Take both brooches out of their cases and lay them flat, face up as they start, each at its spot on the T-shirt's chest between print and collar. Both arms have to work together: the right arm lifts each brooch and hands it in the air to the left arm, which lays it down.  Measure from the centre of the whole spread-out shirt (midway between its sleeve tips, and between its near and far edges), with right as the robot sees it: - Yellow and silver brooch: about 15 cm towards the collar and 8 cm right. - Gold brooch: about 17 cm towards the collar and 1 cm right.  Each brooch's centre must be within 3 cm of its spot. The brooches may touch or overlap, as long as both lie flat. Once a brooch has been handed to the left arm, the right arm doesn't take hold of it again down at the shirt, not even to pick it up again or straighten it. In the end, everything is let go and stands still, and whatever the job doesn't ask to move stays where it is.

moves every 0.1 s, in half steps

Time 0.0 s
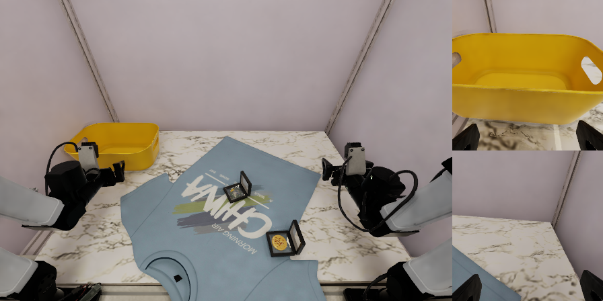C540 R598603368506505600599486494095 L392611369491523597600498510095

R482496496497502502500 L510492493502506506500
R465494493492506503500 L522482486505514514500
R439486487487510507493 L537470476507524524494
R428480482483516510493 L552452470513532532494
R459488490484518509494 L548454478513528528495
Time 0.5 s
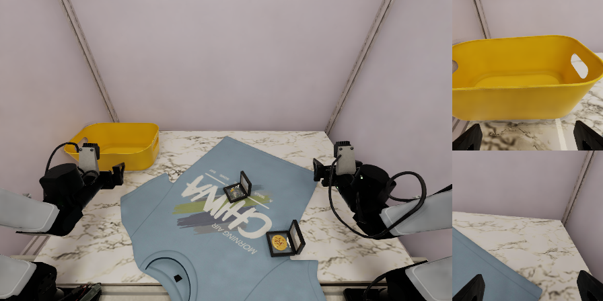C540 R585601365503510599599488498088 L396608366497520598600507502089

R465494493481524508494 L551456476512530531495
R461506491477528506494 L553462472510532535495
R473506493482524506500 L543474474508526529500
R453494489486520508500 L549468472511530532495
R459494487486526508500 L553470472507532534500
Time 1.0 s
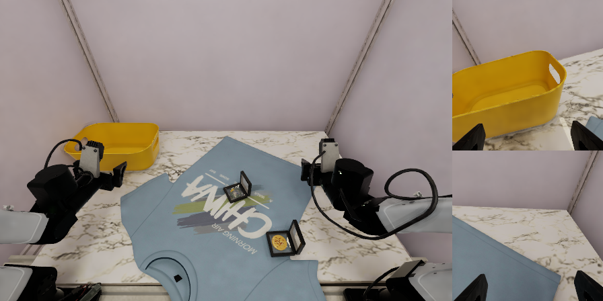C540 R575601363510521597599490492083 L403600362509514599597522488082

R469492491489524505500 L544480476504528529500
R450490489489520505494 L549472472508532531500
R456502487486522505494 L552482470507534534500
R469504491490520503500 L544494476504528529500
R452506488490518503500 L549490472506530533492
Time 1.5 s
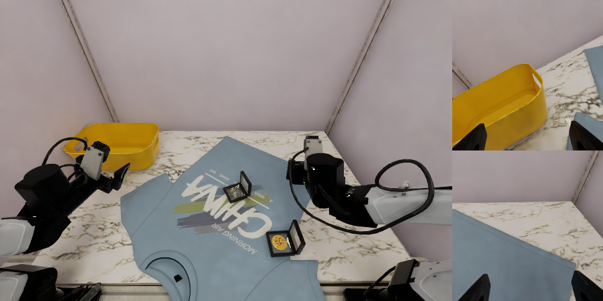C540 R562600361513528595599493488078 L411594358523510597589539474079

R452510485490520503500 L551496471506532535492
R463504490492520503500 L541500475504528529495
R451502486492518503500 L546496475508530531500
R452504485491520504500 L549498475509534533500
R465502488494518502500 L541500478507528527500
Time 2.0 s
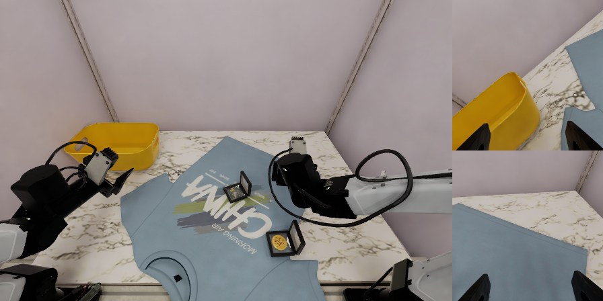C540 R550601359517534592599495483078 L417594354536512592576554463073

R452502485493516500494 L544494476509532530492
R453506479492518499494 L549490475512534533492
R463500487494518499495 L542490480510528527494
R453502482494516499500 L546484479514532530500
R456506480492518499500 L551478478516534533500
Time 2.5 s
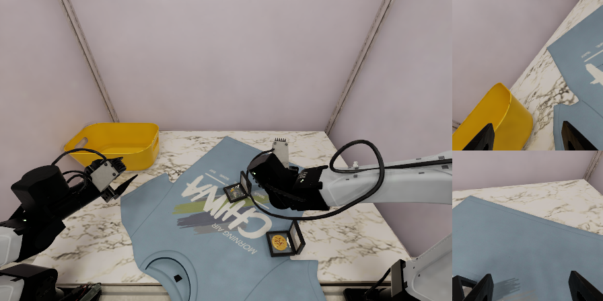C540 R538603357519541589598498480072 L424595349548517586560565454066

R465500486495516496500 L542474483514530527500
R454500481495516496500 L545472480515532528492
R456502477494516495500 L547476476515534531492
R470496485497516495500 L540482481513528525495
R457498481497514495494 L545480477515532528500
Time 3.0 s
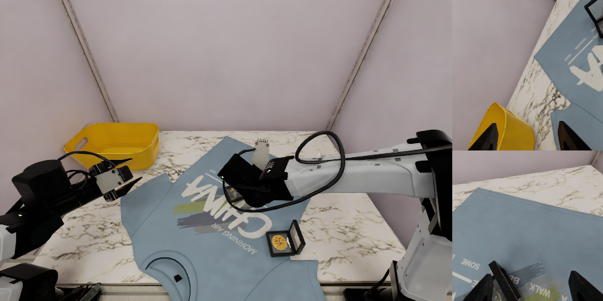C540 R524604354522547586597500475071 L431594346559520578540576450058

R460500479495516493494 L546482475515534531500
R467494484497514492500 L539480479513530525500
R457500481495512493500 L543476477515532528493
R458502476493512493500 L545482473515534531493
R442502480491514494495 L554482469517540537491
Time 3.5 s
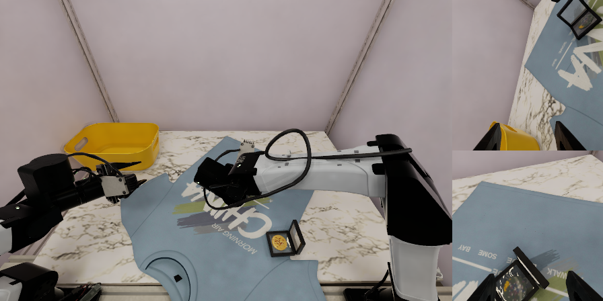C540 R512605353526551582595501469066 L438593343568526569518584449051

R434508476488512497495 L557480466518544539495
R450522472484514494495 L554484466516544540493
R466528473481514494500 L553492464515544541500
R486538480478516494500 L552498463513544542493
R500546486477516495500 L552500460511544543500
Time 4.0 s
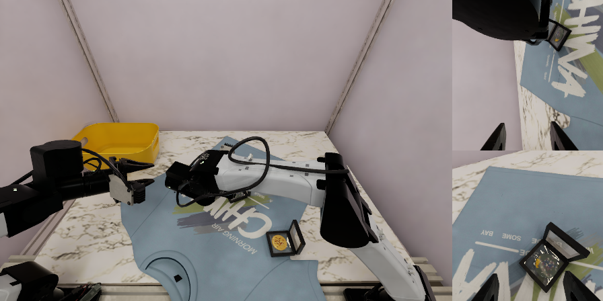C540 R498609351528559576593504463061 L448590338576537554486589457041

R515552487477516495500 L549500462512542541494
R523552491478516496500 L542498465512536538500
R524546493480514497500 L530502473511530532500
R524536500484512499500 L522502479508522529495
R523528505487510499500 L517500486506518523495
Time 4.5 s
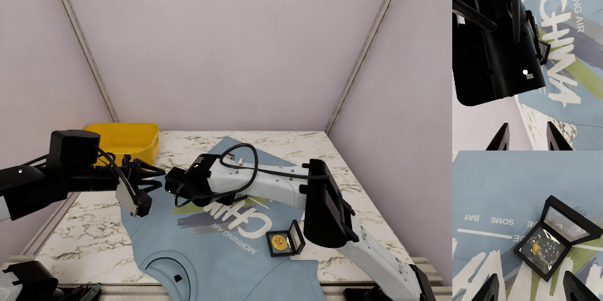C540 R498618349531568566590501456061 L455590332577549540462587468035

R522522506489508498500 L513498488506516518500
R521524505490508497500 L512496489506514515500
R520526503491508494500 L512494489505512514500
R520528503492508496500 L513492488507512513500
R520530503492506496500 L513490491507512513500
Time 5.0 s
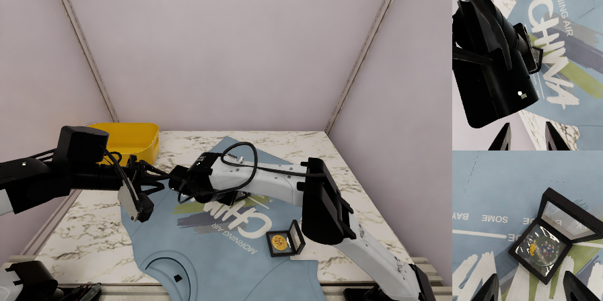C540 R500622350532572562588501453061 L458590330576554536453584473033

R517518503494506495500 L508490494504508509500
R517512503497504495500 L506490498502506506500
R516506501498504494500 L503490498
R516504501500502493500 L503490498
R516504501500502493500 L503490498
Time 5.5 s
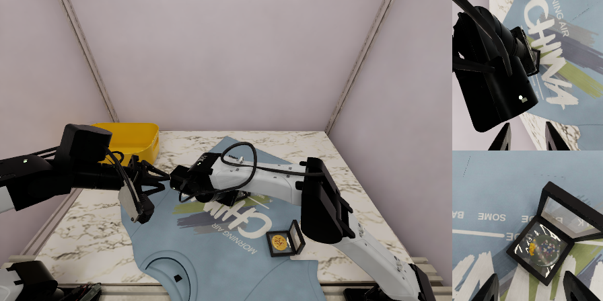C540 R500623350532573560588501452061 L458591330575557535450582474033

R516504501500502493500 L504488499
R517502503499502491500 L504488499
R518502502499502491500 L504488499
R518502502499502491500 L504488499
R518502502499502491500 L504488499
R518502502499502491500 L504488499
R518502502499502491500 L504488499
R516502501500502493500 L503492498
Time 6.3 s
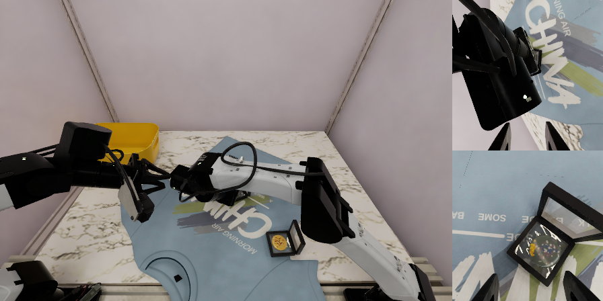C540 R500623350532574560588501452061 L458589330575556535449583476033

R513502501500502493500
R510502500500502493500
R507502500
R506500501
R502496503
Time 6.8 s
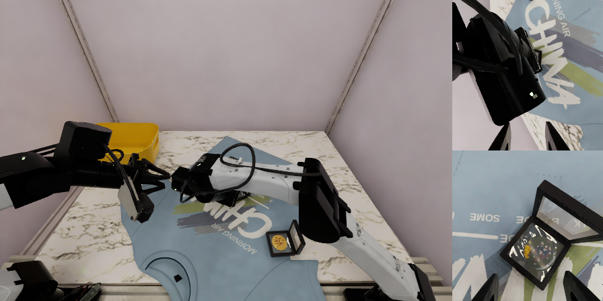C540 R501625350535573558587498451061 L458589330575557534449582476033

R501492502
R500492503
R500492503
R500492503
R500492503
R500492503
R500492503
R500494503
R500494503
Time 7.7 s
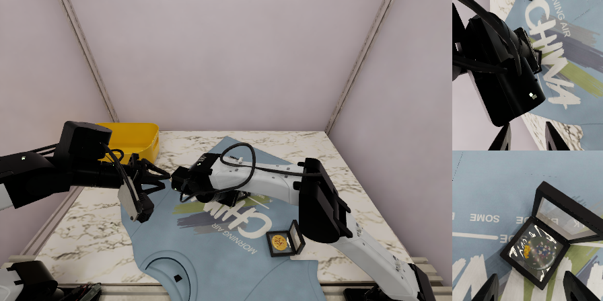C540 R501624350535573558587498451061 L458589330575557534449582476033

R500494503
R500496503
R501496502
R503498505
R507500507
R513502511
R518504512
R515500511
R512490513505498504500
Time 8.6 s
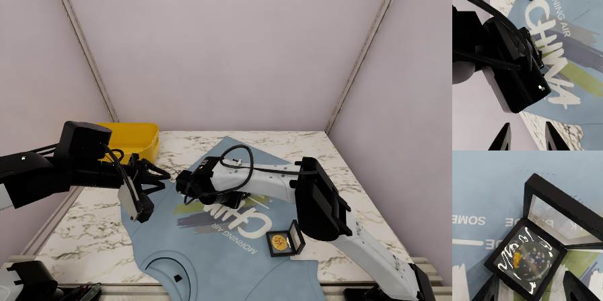C540 R505629350539573556586493450061 L458589330575557534449582476033

R506478515507496507500
R503470515507496507500
R502466516509496509500
R503468518509496509500
R508472514507496507500
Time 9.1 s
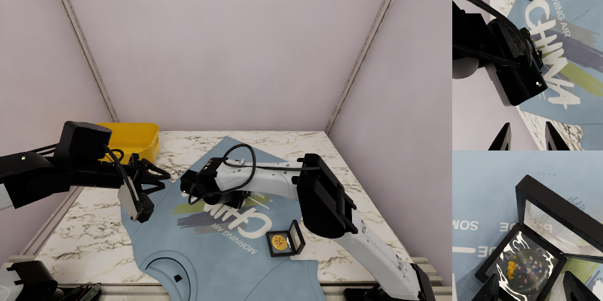C540 R507631351538573556586494450061 L458589330575557534449582476033

R506476515506496505500
R503476515507496507500
R500476514506496505500
R500480510506496505500
R498482511506496505500
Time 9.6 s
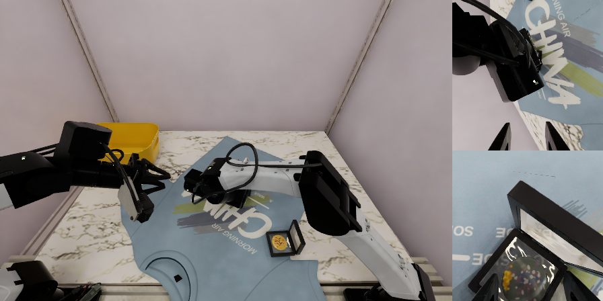C540 R509632353537573557586495450061 L458589330575557534449582476033

R500484510506496505500
R499488508505496504500
R500500500500500500500
hold
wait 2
R495498503
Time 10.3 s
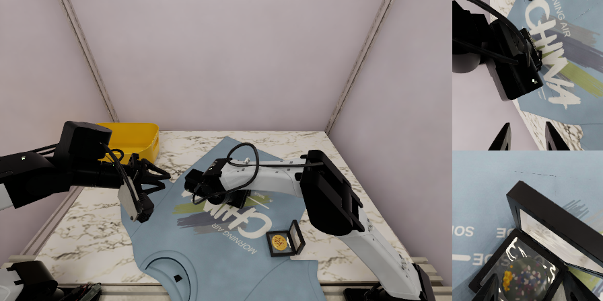C540 R509632353536573557587496450061 L458589330575557534449582476033

R493496507
R493498507500500500495
R496500505500500500495
R500504503
R501508502
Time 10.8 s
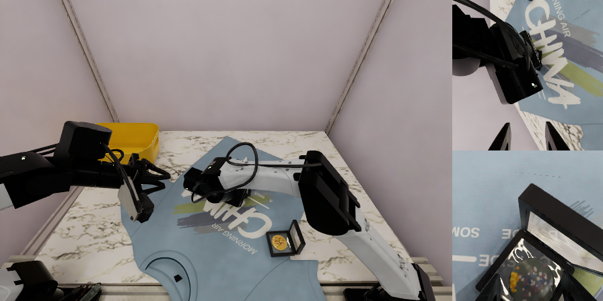C540 R508632354536573558587497450057 L458589330575557534449582476033

R500510500
R500512500
R500516500
R500518500
R502520499
R502522499
R502522499
R502522499
R502522499
R502522499
R502520499
R500500500500500500500
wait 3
R500500500500500500495
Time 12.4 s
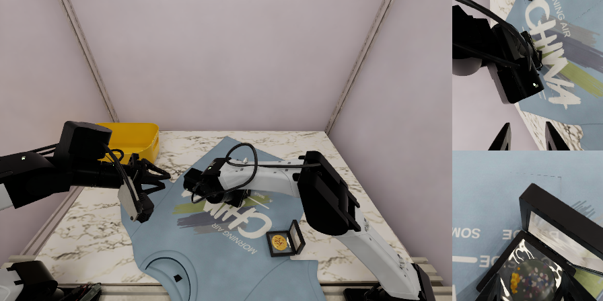C540 R507632354536573558587497450056 L458589330575557534449582476033

R500500500500500500495
R502500499500500500494
R502500499499500498494
R503500498499500498494
R505500497498500497494
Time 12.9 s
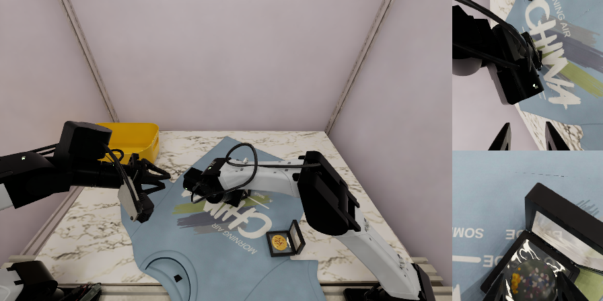C540 R507632355535573559587499450047 L458589330575557534449582476033

R503500498499500498494
R503500498499500498494
R505500497499500498494
R505500497498500497494
R505500497498500497495
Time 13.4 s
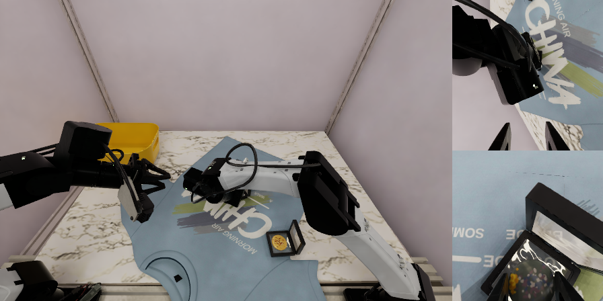C540 R507632355535573559587499450043 L458589330575557534449582476033

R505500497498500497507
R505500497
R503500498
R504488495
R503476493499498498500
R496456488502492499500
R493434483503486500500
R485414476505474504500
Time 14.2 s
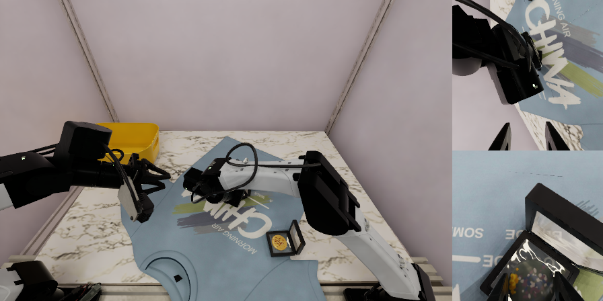C540 R507632354535573559587497451043 L458589330575557534449582476033

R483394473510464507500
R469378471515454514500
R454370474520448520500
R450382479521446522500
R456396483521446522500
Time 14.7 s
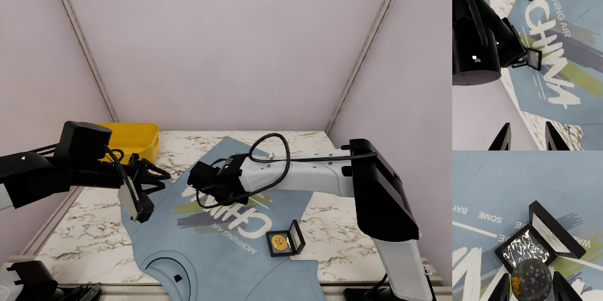C540 R506618348517572568597502474041 L458589330575557534449582476033

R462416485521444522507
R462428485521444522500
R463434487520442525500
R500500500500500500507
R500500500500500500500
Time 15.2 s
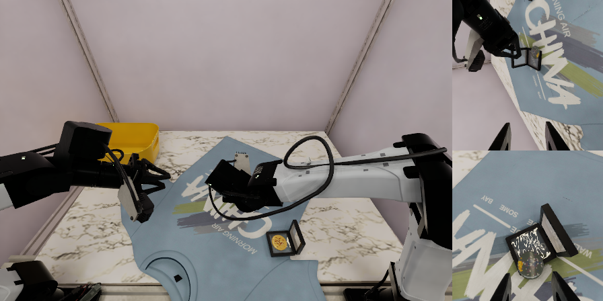C540 R506615345498569572600507496037 L458589330575557534449582476033

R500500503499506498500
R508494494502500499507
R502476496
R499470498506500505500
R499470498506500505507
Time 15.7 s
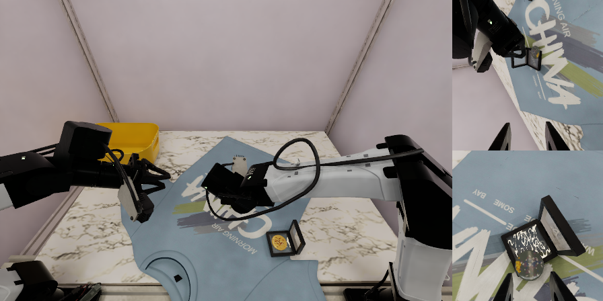C540 R507618345501571570600503495034 L458589330575557534449582476033

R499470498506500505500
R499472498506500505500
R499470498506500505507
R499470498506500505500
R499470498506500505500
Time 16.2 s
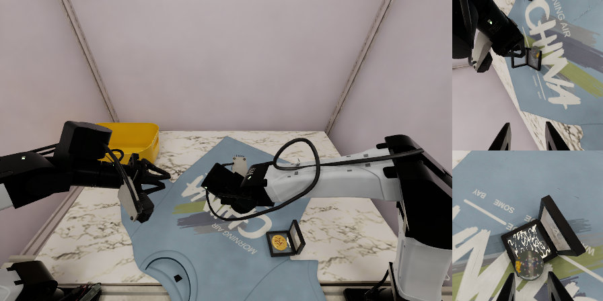C540 R507618345501571570600503495030 L458589330575557534449582476033

R499470498506500505507
R499470498506500505500
R500472500506500505500
R501474502505500504507
R500480503
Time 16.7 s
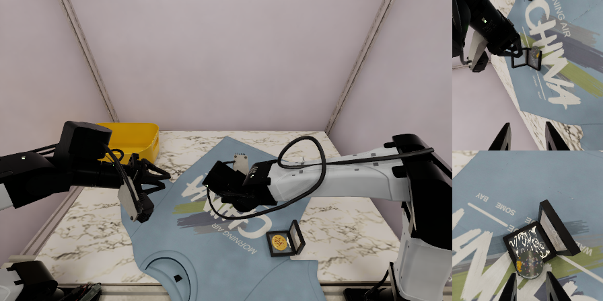C540 R507616345500570571600505495027 L458589330575557534449582476033

R500490503
R500492503503502500507
R500492503
R500492503
R500492503503500500507
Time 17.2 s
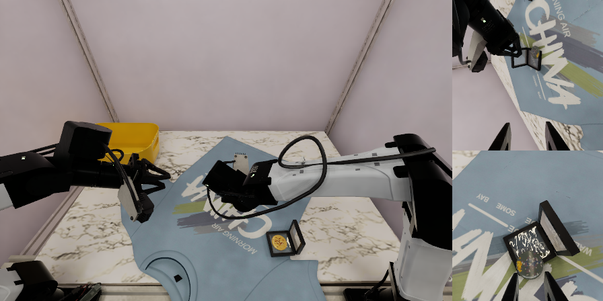C540 R507616345500570571600505495024 L459589330575557534449582476033

R500492503
R500492503
R500492503503500500507
R500492503
R500494503
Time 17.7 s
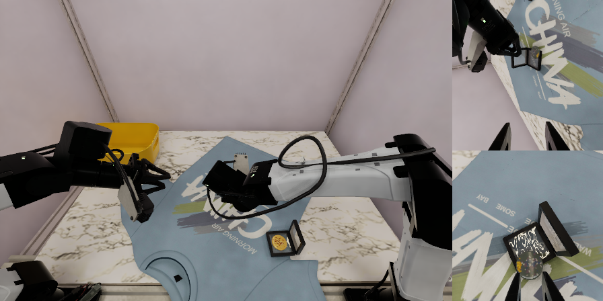C540 R507615345500570571600505495020 L459589330575557534449582476033

R500494503501500502507
R498494501
R498494501
R498494501501500502507
R498494501
